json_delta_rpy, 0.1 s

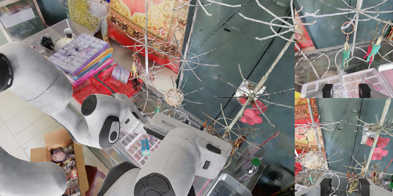R 437 88 415, 83 19 -53, 23 -97 1, 34. L 479 334 185, 65 -15 -74, -23 -97 0, 32. Camera 147 -3 888, 46 42 -78, 68 -74 0

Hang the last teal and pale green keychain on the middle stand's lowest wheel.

{"right": {"grip": 0.43}, "left": {"position": {"x": 0.1, "y": -0.1, "z": 0.3}, "rotation": {"roll": 0.0, "pitch": 0.1, "yaw": -0.2}, "grip": 0.43}}
